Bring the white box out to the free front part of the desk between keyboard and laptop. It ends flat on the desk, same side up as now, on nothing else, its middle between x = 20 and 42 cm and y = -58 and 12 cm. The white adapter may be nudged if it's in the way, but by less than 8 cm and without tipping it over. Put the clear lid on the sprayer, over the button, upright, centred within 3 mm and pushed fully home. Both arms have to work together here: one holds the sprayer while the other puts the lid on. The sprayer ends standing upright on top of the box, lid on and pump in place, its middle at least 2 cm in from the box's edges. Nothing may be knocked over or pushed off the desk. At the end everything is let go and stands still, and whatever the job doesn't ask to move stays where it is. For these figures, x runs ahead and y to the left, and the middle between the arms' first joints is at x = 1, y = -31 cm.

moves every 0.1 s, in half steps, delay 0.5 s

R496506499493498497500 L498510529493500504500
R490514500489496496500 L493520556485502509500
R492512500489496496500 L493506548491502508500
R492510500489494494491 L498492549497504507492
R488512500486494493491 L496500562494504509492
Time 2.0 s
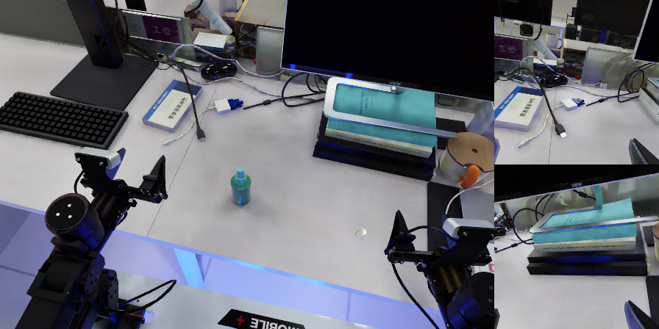C553 R577641336497507600598518502088 L448631363531497595594484469088

R482516500484490493494 L492510573490504510495
R489510498489494496500 L495496548498502509500
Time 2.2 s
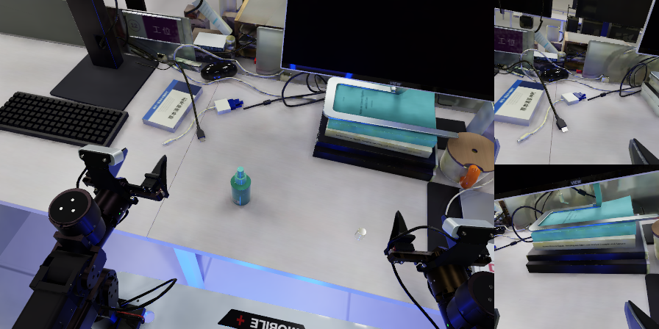C553 R576642336496509600598518502088 L447635366531504595594483470088

R489510498489494494493 L495498548496502509495
R485514499486492493494 L494506560490502510495
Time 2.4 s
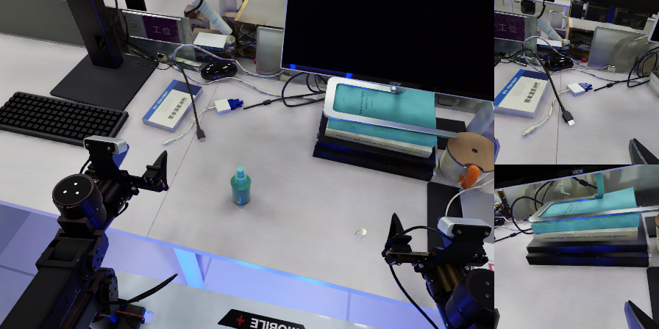C553 R576644336495513599599517502087 L447637371532509594594484470086

R484516499482492493500 L490516573486502511500
R490510500489496496500 L493508548494502509500
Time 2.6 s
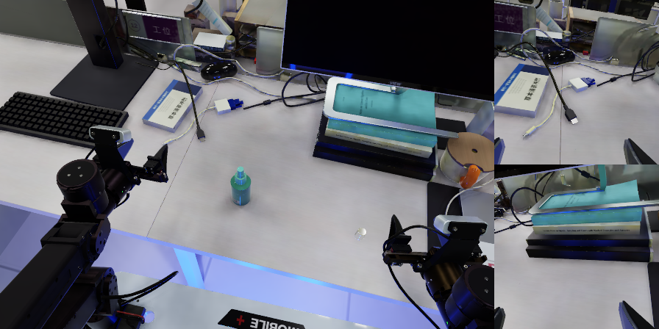C553 R575645336494517598599516503080 L447639376532514594594484470081

R492508500489496494493 L493508548494502509494
R490512500486494493493 L494512560490504510494
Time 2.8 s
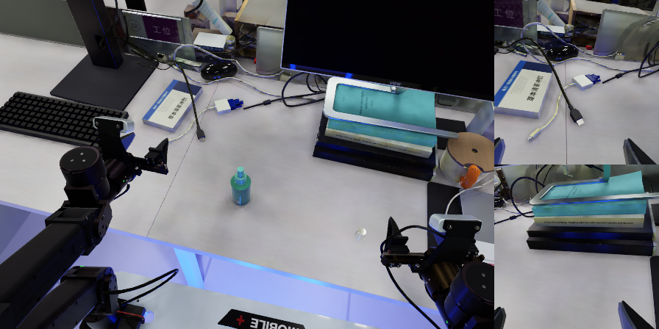C553 R574647335493522597599514504078 L446640382532519593594486470079

R486516501484492493500 L490518571484504511500
R490510500489494496500 L493514546487502509500
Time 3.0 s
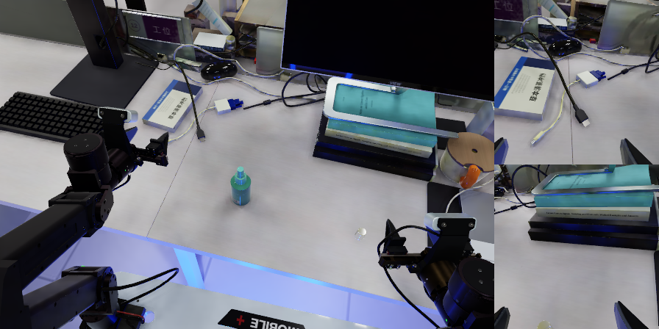C553 R573648335491526596599513506074 L445642386532524592594486470076

R490510500489494496494 L493516546487502509495
R487512498487494494494 L491520559486502511495
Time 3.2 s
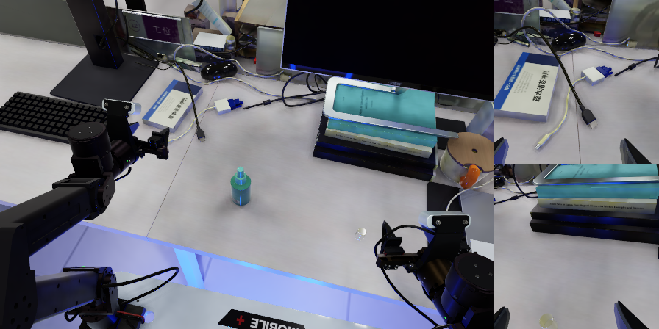C553 R571649335489531595599512507074 L445644392532529590595488470076

R484516499484492493500 L489524569482502512500
R490508500489494494500 L491518547488502511500
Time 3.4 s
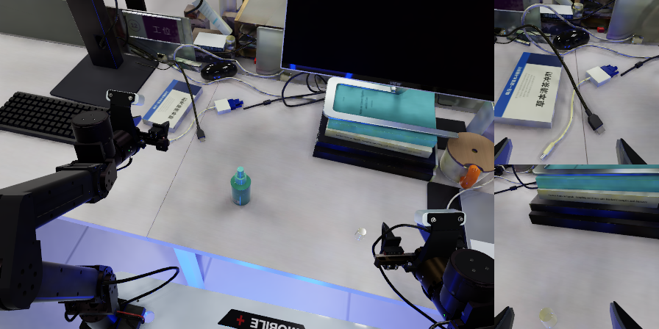C553 R570651335489536592599510508068 L444646399532534588595489470070

R492508500489494494494 L491518545488502511495
R490512500487494494494 L489520559484502511495
